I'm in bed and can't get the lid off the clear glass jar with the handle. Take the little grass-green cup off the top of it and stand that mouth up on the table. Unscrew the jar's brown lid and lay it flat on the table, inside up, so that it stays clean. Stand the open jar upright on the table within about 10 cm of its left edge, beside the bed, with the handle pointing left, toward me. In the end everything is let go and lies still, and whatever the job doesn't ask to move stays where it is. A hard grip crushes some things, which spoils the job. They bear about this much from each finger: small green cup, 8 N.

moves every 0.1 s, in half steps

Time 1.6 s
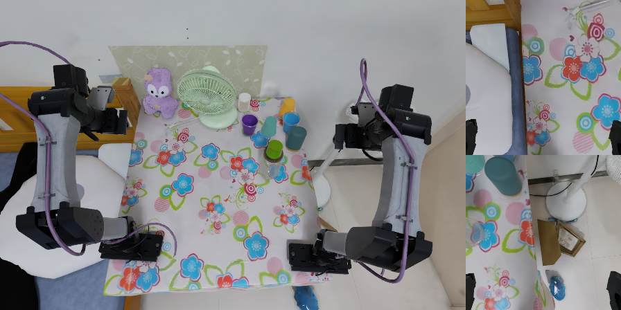C558 R592651361503588547600500495090 L416650370497588548600502501090

R474506496506492500500
R450510491510484501500
R411516483517472502500
R390510481526466501500
R380508480530464505500
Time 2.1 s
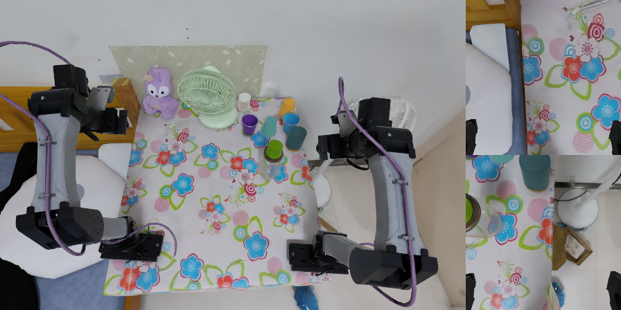C558 R580656358496586550599499510090 L416650370497588548600502501090

R383508485532466506500
R385510492530468508500
R385510495530468511500
R402520515525478511500
R422526535522488511500
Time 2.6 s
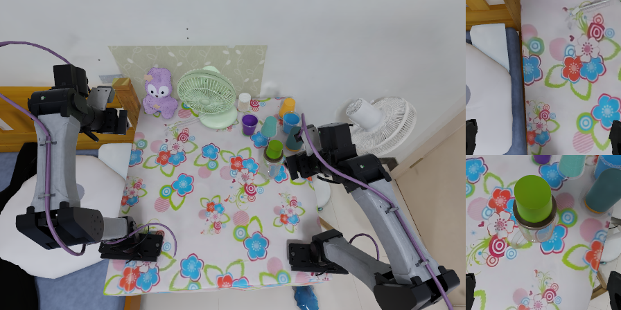C558 R553663352475578558592499540090 L416650370497588548600502501090

R450528554518498510500
R465526562515502507500
R479508548513504506500
R485492532513504506500
R490482518510502506500
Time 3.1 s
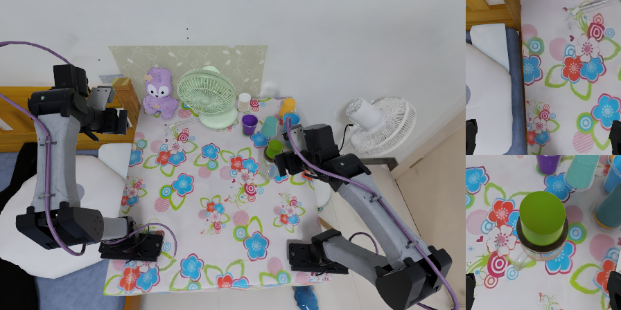C558 R548669359474575561591499540090 L416650370497588548600502501090

R494484510509502505500
R495490506505502504500
R496492505
R496494502
R497494500
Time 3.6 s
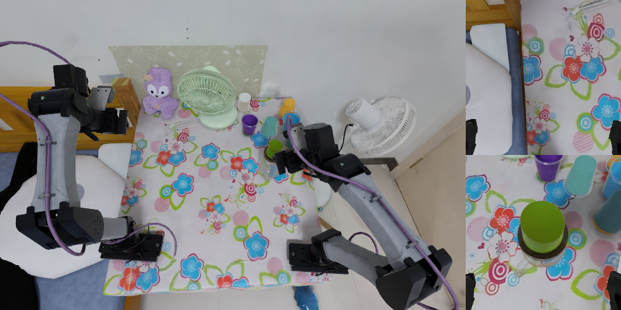C558 R548668360473573563592500540090 L416650370497588548600502501090

R498496499
hold
hold
R494516516
R485536532
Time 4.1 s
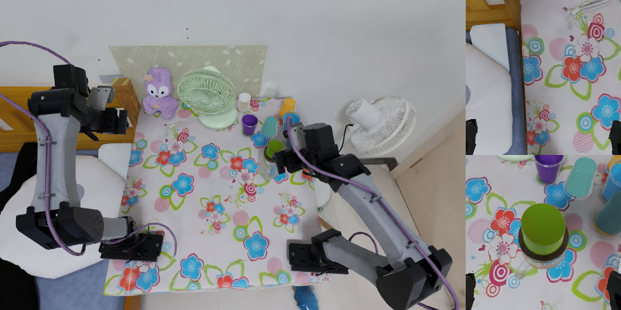C558 R547669361473572563592500539090 L416650370497588548600502501090

R478556550
R475564556
R478544547
R482530542506500502490
R483520538506500502490
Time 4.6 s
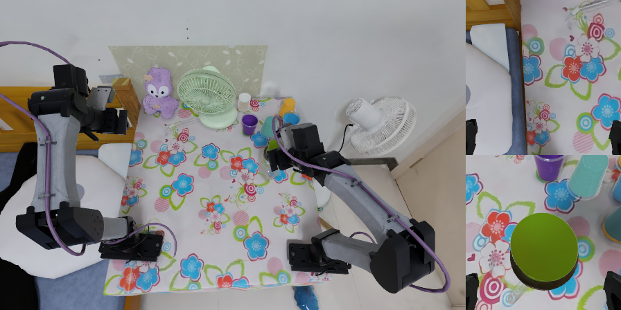C558 R544679368473574562592500539083 L416650370497588548600502501090

R485526535504500501495
R488524526
R490522521500500500494
R491518519500498500494
R493520518
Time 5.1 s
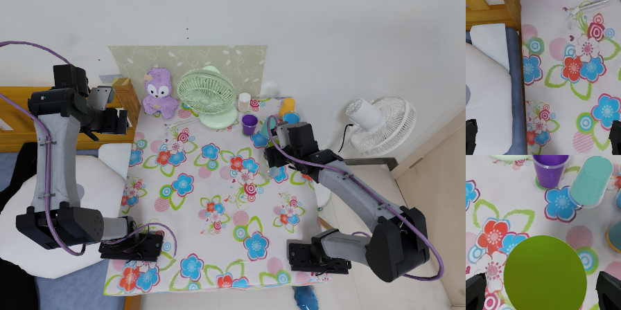C558 R542682373473572563592500539075 L416650370497588548600502501090

R494522516
R494524513
R494524513
R495522512
R496518507
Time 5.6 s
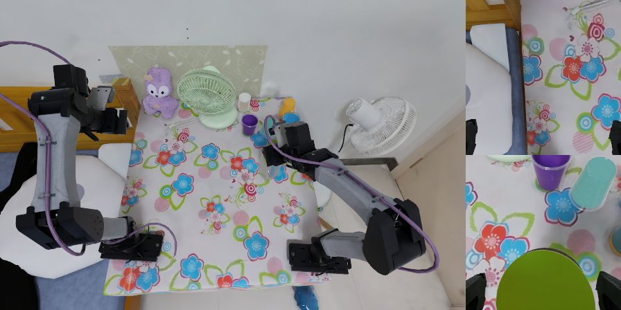C558 R541684375473572564592500539075 L416650370497588548600502501090

R499514504
R499512502
R500514500
R500514500
R501514498
R501514498
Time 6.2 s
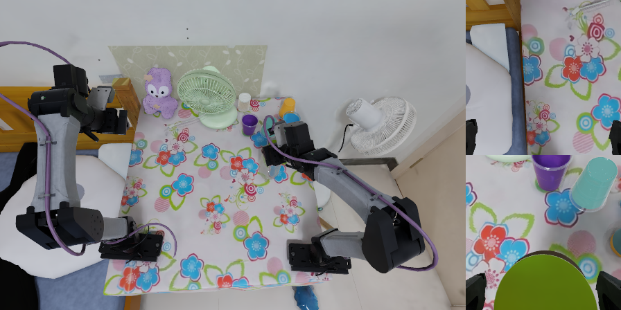C558 R540685376473572564592500539075 L416650370497588548600502501090

R501508498
hold
hold
R500500500500500500476
R500500500500500500476
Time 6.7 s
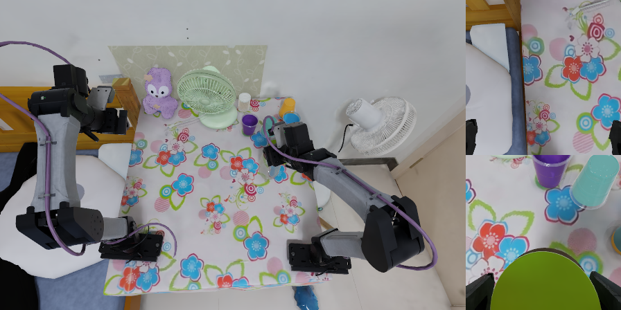C558 R541686376473573563592500539064 L416650370497588548600502501090

R500500500500500500487
hold
hold
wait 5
R502476494 L530508499511518499500
R505454488 L561516497524534497500
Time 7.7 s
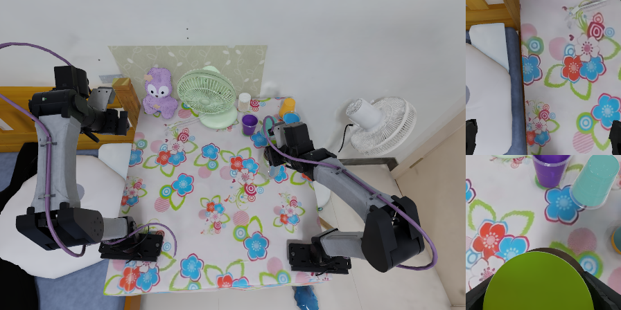C558 R541686375473573562592500539052 L418652369499588548600502499090

R495434482502506515500 L589518498538552493500
R483414477509514532500 L605504507550562491500
R467428480509522553500 L610496517557566486500
R450448481506526569500 L615496523557568483500
R442472487501528581500 L617494525557568478500
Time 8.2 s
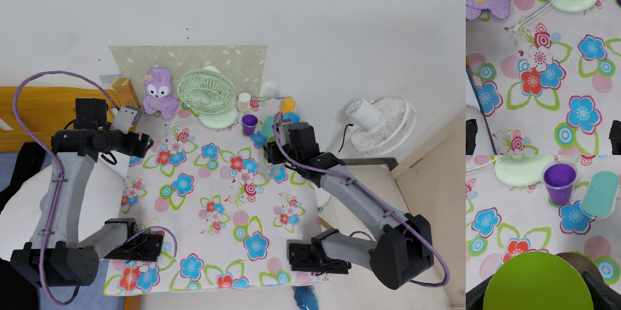C558 R538676373466565568593515533052 L434659365522577560595499468090

R440478490499526587500 L618490523556568475500
R439462497499524592500 L620486520556570469500
R438446501501522596500 L623480514556570466500
R436438503498518599500 L624478510555572461500
R435436502495512600500 L624476507554572459500
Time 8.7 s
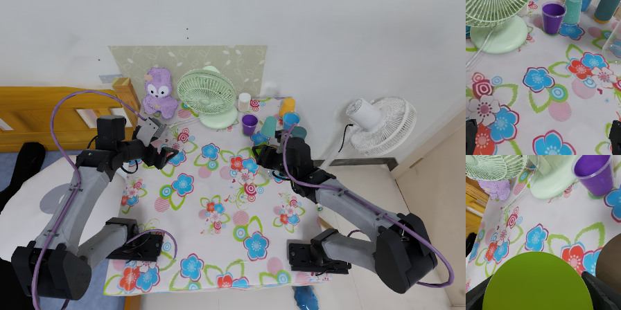C558 R527677370447546571576562516052 L457667366562553558571493430090

R436438500493508600500 L624472504551572454500
R438442499488504599500 L623472501548570451500
R439446494484498597500 L622472497543570447500
R440442493481494598500 L619468492540570445500
R434438493482492593500 L611462491537566445500
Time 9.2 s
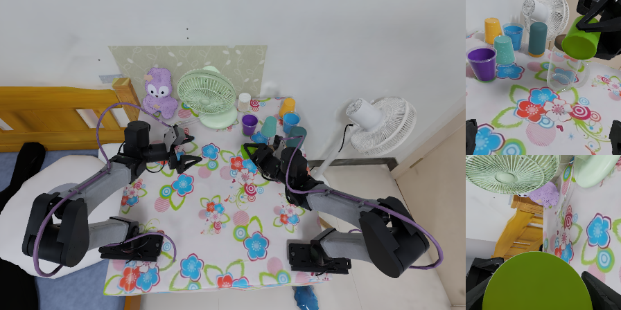C558 R517675369431523569535594503052 L479674366591526531535488407090

R428438491482488588500 L603458486536564444500
R427440489490490566500 L567450484532546457500
R431444491497494546500 L537444485530530468500
R454446495503500530500 L516446482526518480500
R478448504506504521500 L506458484522510487500
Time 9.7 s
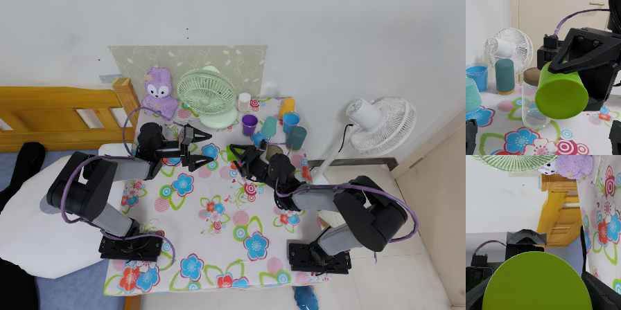C558 R505673366423509563508600495052 L489671366599504513513492401090

R497454513507506517500 L503476487514508493500
R499464513505506512500 L504484490510506495500
R499468510505504510500 L502490491505504497500
R499472510506504508500 L502494494
R498476509505504507500 L501498496
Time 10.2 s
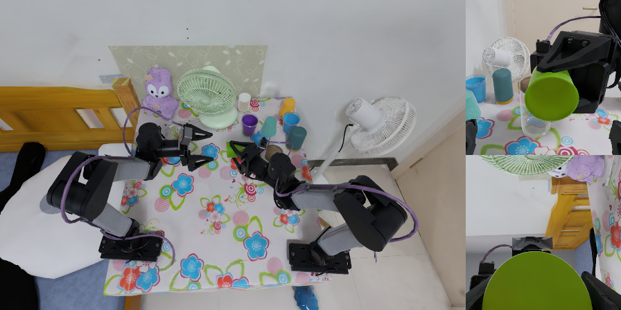C558 R505669367423504564503600497052 L490669365599501511511497401090

R499484504503502505500
R499494502
hold
R498504499
R498504499
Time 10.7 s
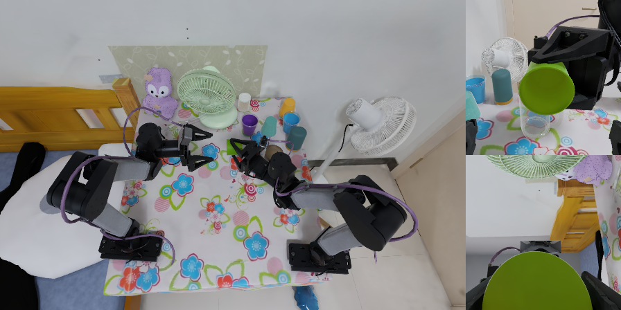C558 R505668368424501565501600498052 L490669364599501510511497401090

hold
hold
R484502497 L500502500500500500485
R470502498 L500502500500500500485
R457500497 L500500500500500500492
R457498500
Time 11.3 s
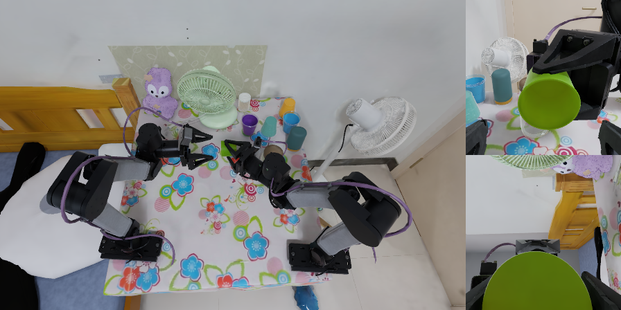C558 R499668367423502564501600498052 L490669364599501510510497401075

R475496505
R479496506
R482496505
R476496503
R485498502
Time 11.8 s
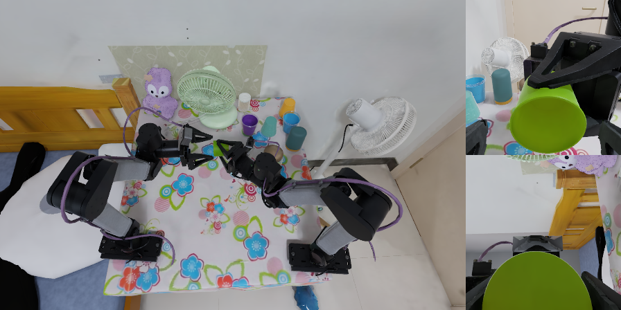C558 R494668367423502564501600498052 L490669364599501510510497401075

R489498504
R489498504
R483496501
R482496500
R483500501
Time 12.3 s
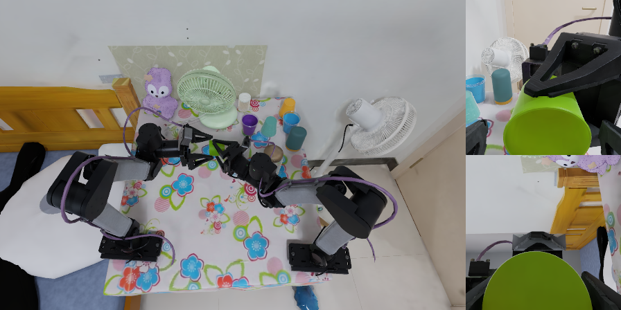C558 R491668367423502564501600498052 L490669364599501510510497401075

R490502502
R497502503
hold
hold
hold
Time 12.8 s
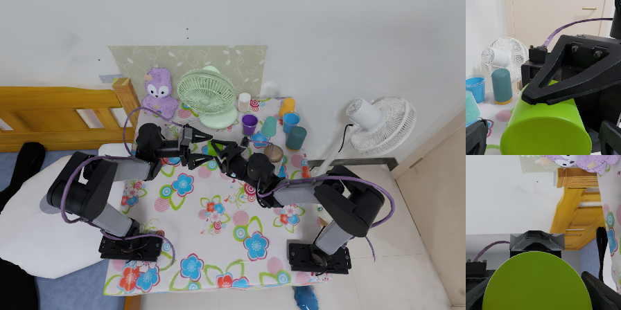C558 R490668367424502565501600498052 L490669364599501510510497401075

L502500501500500500477
L502500501500500500477
L500500500500500500488
hold
hold
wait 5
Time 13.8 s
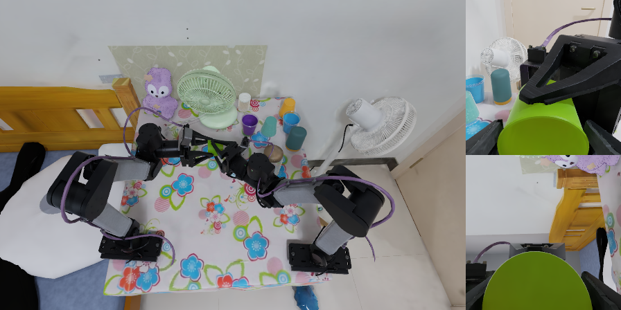C558 R490668367424502565501600498052 L490669364599501510510497401054

R500498500500500500537
R500498500500500500537
R500500500500500500521
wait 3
R520502483
R539502465
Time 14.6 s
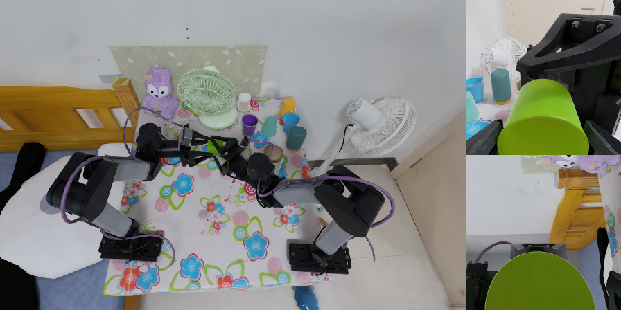C558 R491668367424502565501600498088 L490669364599501510510497401054

R573504447507504485500 L473500500
R594498441515508473500 L448500499500498503500
R599502454525512453500 L422514514499488520500
R596518469528514434500 L409528519496478539500
R594542484526516419500 L415542527488472553500
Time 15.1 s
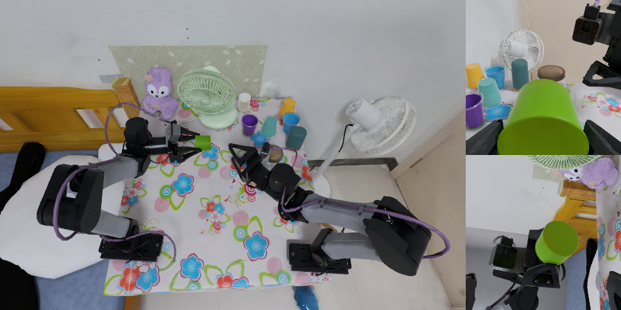C558 R506661356427502569515598513088 L478667369598508520520501402054

R596564488524516409500 L417562534479466564500
R601576487520514401500 L411586539467458572500
R601582485517512398500 L403594538461454578500
R604580482514508396500 L403590532459456578500
R604572482513504397500 L408588526457458574500
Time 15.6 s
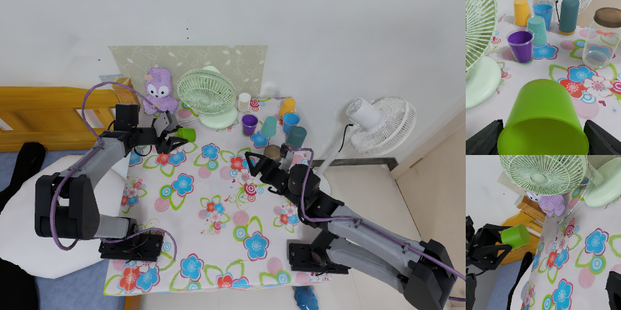C558 R524664354440522577561575526088 L464675380578547541546502411054

R605560480511500396500 L406588529451456569500
R605550477511494399500 L401584531449454567500
R605548474506490399500 L399576534448454563500
R606550470502486401500 L399568534446452562500
R591556478496480407500 L400566530443452556500
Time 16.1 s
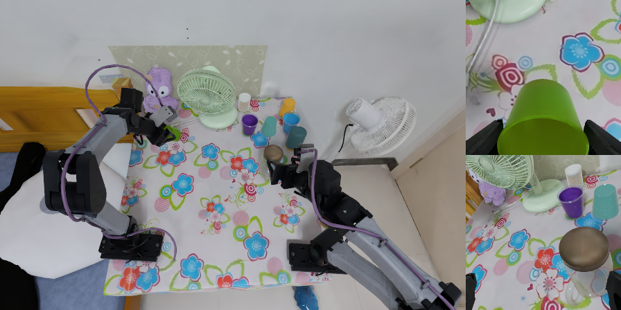C558 R544667352460541582591529530088 L448686392542581540567502426054

R577560488494476413500 L400564524440450554500
R536570507491476437500 L416580509434458554500
R500568524492478461500 L429596496430466556500
R484548518493482481500 L452608476434478548500
R486528509498490493500 L469610462440486541500
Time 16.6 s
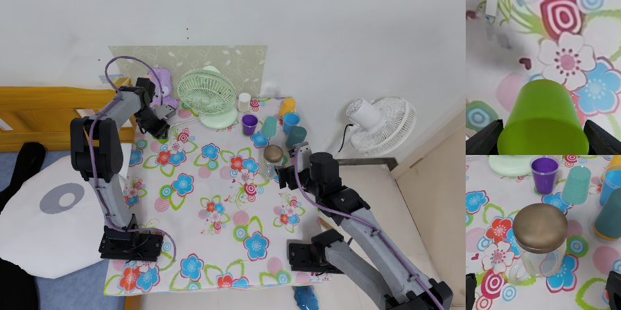C558 R550678356469557576593500537088 L436703400507599514581503441054

R494510500501494498500 L480588456458492527500
R497504497 L485564466474496517500
R498508496 L487546475486496509500
R500510494 L493548478489498506500
R500510494 L496544478489498504500
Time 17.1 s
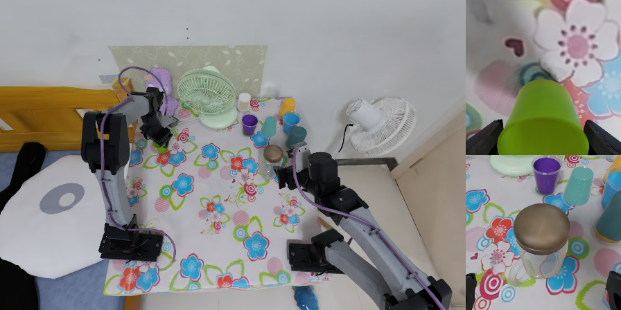C558 R549678356468557576592500539088 L435713397499600504582503443054

R500506497 L497534479489498504500
R498504499 L497522482490500502500
L499516480490500502500
L498516477489500504500
L498516477489500504500
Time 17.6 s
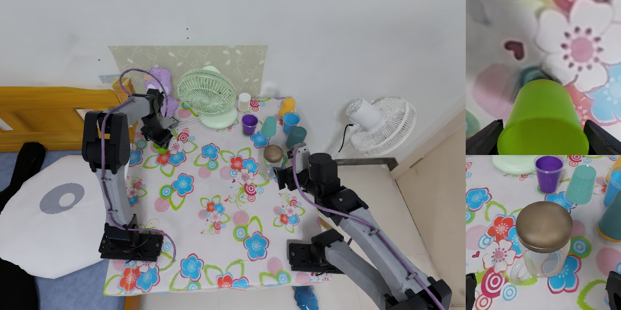C558 R549678355467557576592500540088 L435715397498600504582504443054

L498516477489500504500
L499514480490500502500
L499506486494500500500
L499502492
L499502492
L499500492
L499500492
L498500493
L498500493
L500500494
L498500493
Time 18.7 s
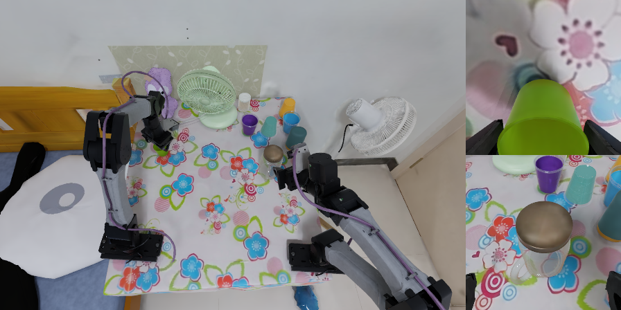C558 R549678355467557576592500540088 L435717396498600502582503443054

R494514519 L498500493497500500535
R486528538 L498500493497500500536
R476542558 L500478503500500500520
R471548573 L501454520508500499500
R468532576509500502500 L502422525508500499500
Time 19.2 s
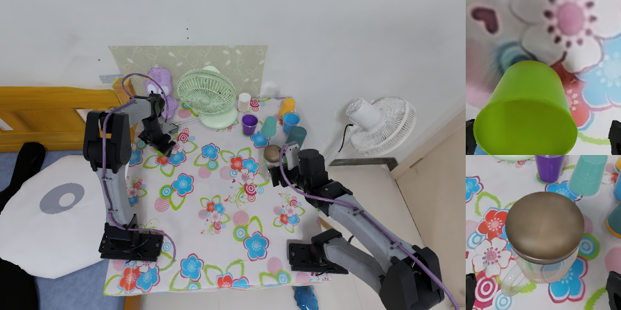C558 R546689363469562572592500540088 L434717392497600495582500443089

R468518576513500506500 L502396528511500499500
R473498567518500507500 L503390527514500499500
R478494555516500506500 L503396518511500499500
R481494547512500505500 L501422511510500498500
R483496544510500504500 L502446513511500499500
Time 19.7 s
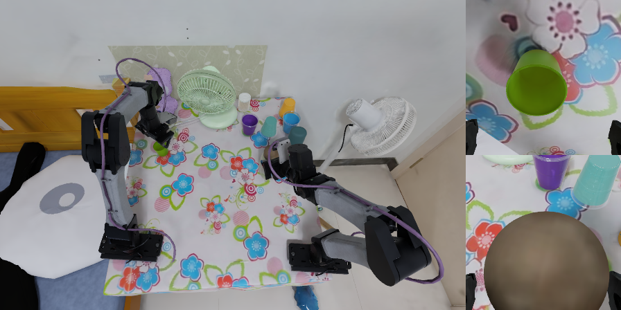C558 R542695372468560573592500540088 L434704394497600495582500443089

R487492534509500502500 L502462513511500499500
R490480526510500504500 L501466517513500498500
R493472520510500504500 L501466520514500499500
R494474516509500502500 L502468523515500498500
R495478514506500502500 L502470523514500499500
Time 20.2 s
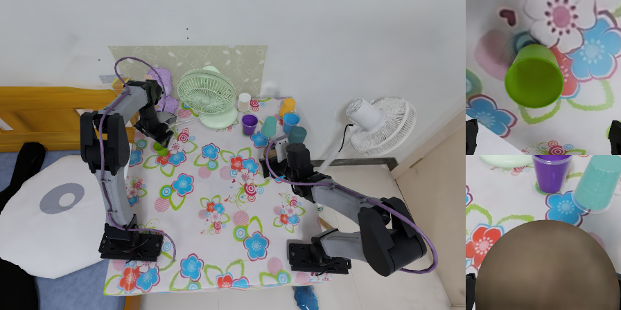C558 R541696374468559574592500540088 L434702393497600496582500443089

R497480513 L501476520511500499500
R496484510 L501488514508500499500
R499490507 L500498506
L500504503
L500504500
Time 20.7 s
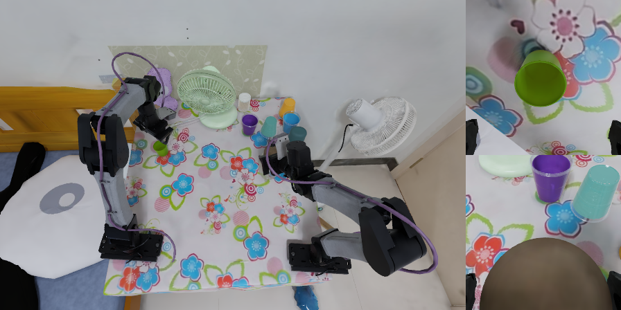C558 R540694376468557576592500539088 L435699395497600500582502443089

L500504500
L500504500
L500504500
L500504497
L500504497
L500504497
L500504497
L500504497
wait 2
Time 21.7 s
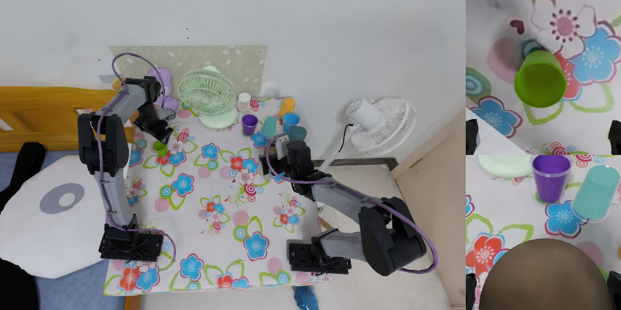C558 R540694376467557576592500540088 L435700395497600500582502443089

hold
hold
R500502500498500499460
R500502500498500499460
R498502499500500500460
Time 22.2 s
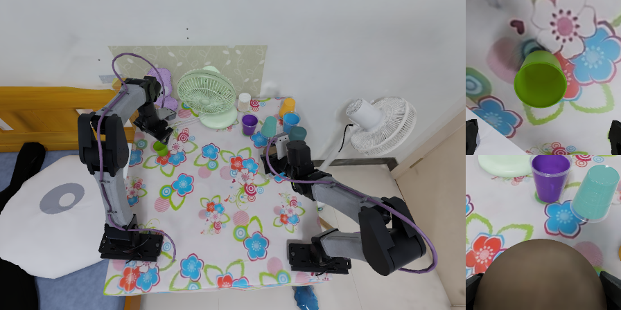C558 R541694376468557576592500539076 L435700395497600500582502443089

R500502497500500500460
R500502497500500500460
R501478493 L478480483503486497500
R502452489 L452460466505472497500
R469438484500492500490 L425434446511456494500
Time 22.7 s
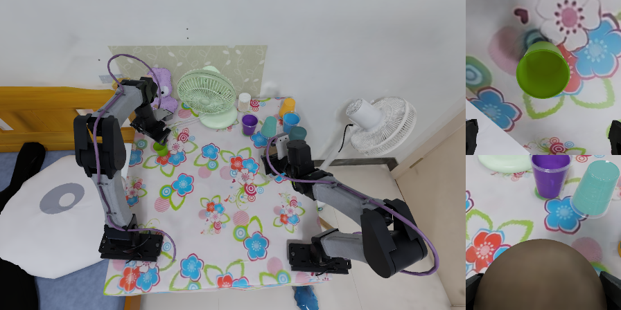C558 R541693375468559574592500539076 L433699393497600500584502446089

R434424485504484501490 L408414438517444493500
R383428491510474506490 L406410428517438493500
R358436498513470509490 L411414425514438491500
R350450505513472509490 L414422422511438491500
R350456507512474511490 L414426422509440492500
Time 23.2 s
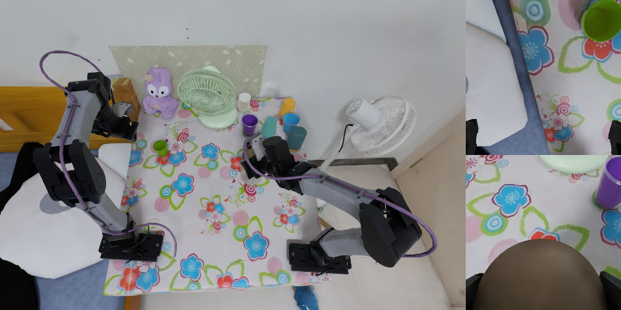C558 R518691368456565561580499560076 L409678379496599515599505489089

R349448512517476514490 L415428421509440492500
R344438515518476519490 L417426419511440494500
R339434514518478521490 L423430430510446495500
R335430513518478521490 L431428442511452496500
R334430511517478523490 L462450467508470497500
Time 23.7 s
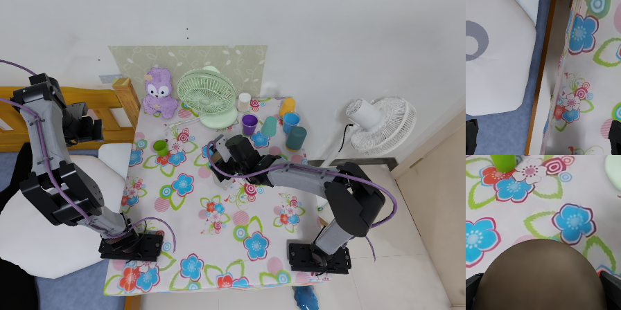C558 R490692366445567550566499575076 L391665365490597520596504528089

R333434509516480522490 L488474484504486495500
R334438504513480522490 L507490495
R335444497511480520490 L507494501
R339448493510482519490 L505492504
R339452490510482516490 L503492505
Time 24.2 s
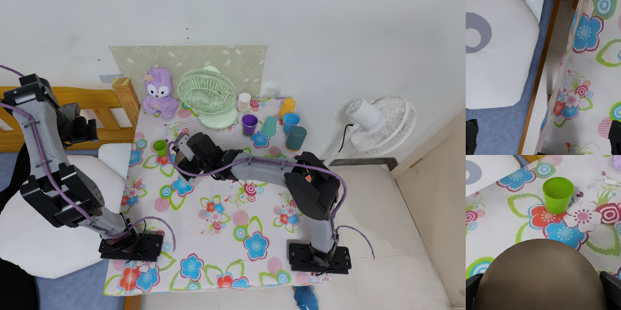C558 R459691365436563543555499584076 L390663363490598520595503532089

R339452487508482515490 L503492505
R339452487507484517490 L500494506
R343454485505484515490
R344456484504484514490
R371470483505486512490 L499504502
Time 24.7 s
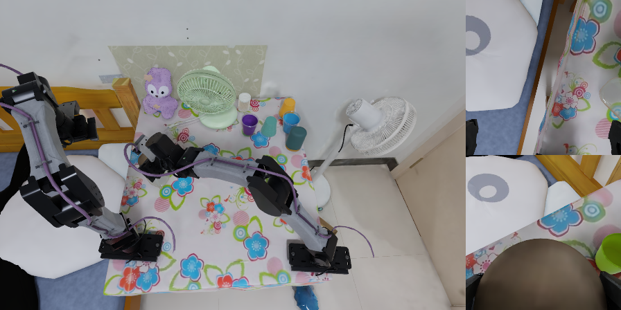C558 R428691363430561536545499589076 L390662363491597521595502532089

R398484483504488511490 L499504502
R444496485503492508490 L499504502
R468496494503496508490 L499504502
R484498497503498508490 L499504502
R487506497503498508490
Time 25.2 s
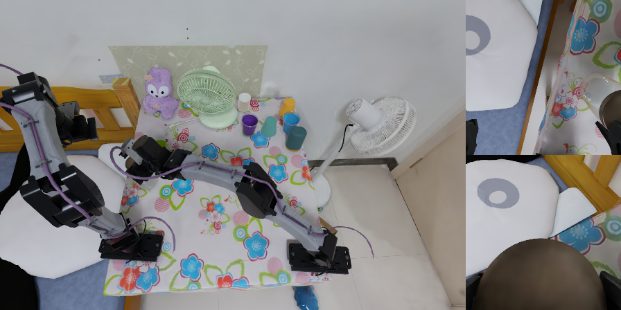C558 R419694361428560534542500591076 L390662364491597521595502532089

R487504497503498508490
R487504497503498508490
R491504495
R491504495
R494504495
